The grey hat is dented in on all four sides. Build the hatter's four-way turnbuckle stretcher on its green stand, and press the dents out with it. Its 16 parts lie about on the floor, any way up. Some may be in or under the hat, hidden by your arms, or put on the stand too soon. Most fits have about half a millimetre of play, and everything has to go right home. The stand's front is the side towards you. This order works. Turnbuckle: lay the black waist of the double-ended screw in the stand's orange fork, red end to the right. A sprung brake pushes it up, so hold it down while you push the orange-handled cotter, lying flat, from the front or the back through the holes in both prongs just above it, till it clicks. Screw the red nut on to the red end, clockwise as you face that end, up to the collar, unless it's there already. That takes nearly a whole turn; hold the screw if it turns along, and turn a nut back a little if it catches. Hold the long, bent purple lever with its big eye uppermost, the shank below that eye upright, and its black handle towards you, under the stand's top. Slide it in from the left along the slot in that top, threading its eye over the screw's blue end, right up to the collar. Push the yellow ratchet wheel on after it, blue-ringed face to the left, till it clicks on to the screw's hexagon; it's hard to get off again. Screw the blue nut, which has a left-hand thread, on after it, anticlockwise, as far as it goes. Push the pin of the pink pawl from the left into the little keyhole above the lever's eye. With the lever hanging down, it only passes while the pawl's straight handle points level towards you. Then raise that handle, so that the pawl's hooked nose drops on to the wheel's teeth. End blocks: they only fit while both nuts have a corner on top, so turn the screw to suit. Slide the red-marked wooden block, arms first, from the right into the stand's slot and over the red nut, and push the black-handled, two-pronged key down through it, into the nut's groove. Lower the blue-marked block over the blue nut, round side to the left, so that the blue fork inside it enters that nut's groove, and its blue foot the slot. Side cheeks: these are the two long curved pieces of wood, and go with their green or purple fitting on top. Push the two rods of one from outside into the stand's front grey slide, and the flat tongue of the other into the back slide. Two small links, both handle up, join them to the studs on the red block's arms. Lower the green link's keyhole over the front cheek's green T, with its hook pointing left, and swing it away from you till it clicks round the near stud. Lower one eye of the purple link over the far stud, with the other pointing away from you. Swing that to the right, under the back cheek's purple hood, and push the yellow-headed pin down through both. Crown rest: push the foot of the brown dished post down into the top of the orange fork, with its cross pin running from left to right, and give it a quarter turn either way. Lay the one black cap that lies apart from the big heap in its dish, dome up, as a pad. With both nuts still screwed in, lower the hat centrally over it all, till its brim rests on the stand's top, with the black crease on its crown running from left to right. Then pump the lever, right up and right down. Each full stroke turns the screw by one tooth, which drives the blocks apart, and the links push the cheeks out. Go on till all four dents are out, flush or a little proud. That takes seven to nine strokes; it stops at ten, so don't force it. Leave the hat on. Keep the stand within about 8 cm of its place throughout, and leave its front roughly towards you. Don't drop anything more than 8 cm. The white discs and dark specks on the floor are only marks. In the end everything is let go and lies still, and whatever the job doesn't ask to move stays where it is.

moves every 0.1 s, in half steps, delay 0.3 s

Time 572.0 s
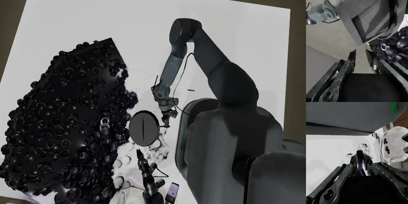C583 R526766239517562424463432437018e536650350 L475733209465508593456586476030e497642105

R496518500500498514490
R491536496497502525490
R488548496496502535490
R483550496497502537490
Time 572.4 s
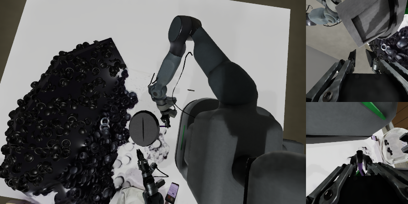C583 R526763240523562425459436435018e536648350 L475733209465508593456586476030e497642105

R479550497497502537490
R473550495496502538490
R472550497496502538490
R467548497497500537490
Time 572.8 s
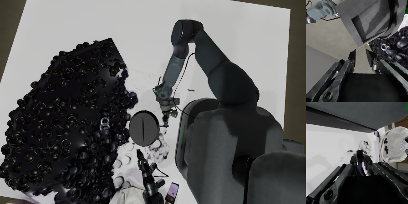C583 R523773240506564424476427436018e539653349 L475733209465508593456586476030e497642105

R465544496497500537490
R460542497497500537490
R458540498499502539490
R464530499498502530490
